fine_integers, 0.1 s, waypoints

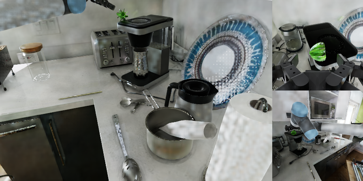R 623 532 413, 85 12 -52, 14 -99 0, 85. Camera 459 -420 534, 24 82 -52, 95 -30 -3
62327,53160,41342,-26746,-1851,-15091,8470

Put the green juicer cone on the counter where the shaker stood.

67694,53853,36906,-26723,-1884,-15066,8477
